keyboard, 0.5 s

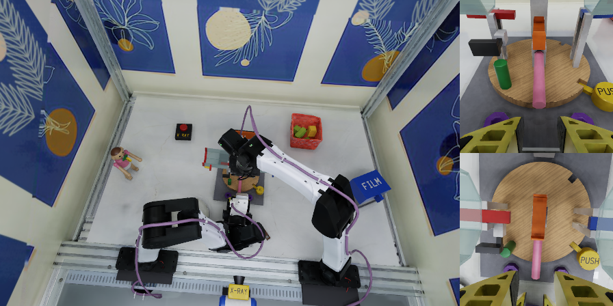R 64 814 422, -1 96 29, 100 3 -4, 26. L 54 894 346, 10 31 94, 99 -1 -10, 25. Camera 946, 2 85 52, 100 -2 0

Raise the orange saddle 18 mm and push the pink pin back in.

R> a2 f12 w4 e1 x1
